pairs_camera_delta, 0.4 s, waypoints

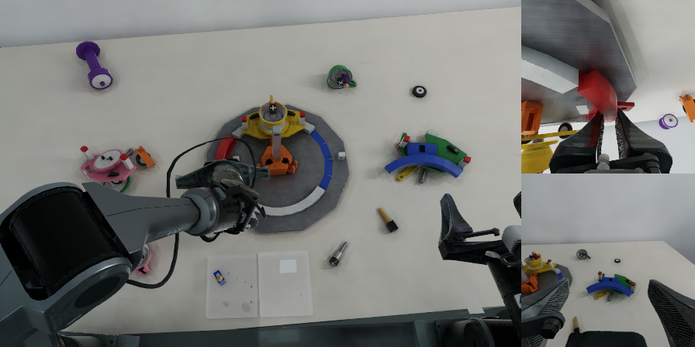R 317 42 531, -2 -78 63, 100 -3 0, 100. L -80 -12 740, -19 -26 95, -98 11 -16, 16. Camera 695, -4 -43 -90

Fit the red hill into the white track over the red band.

R: position x=+0 y=+0 z=+0 | L: position x=+4 y=-5 z=+2 rotation rx=+0.1 ry=+0.4 rz=-0.2 grip=-16
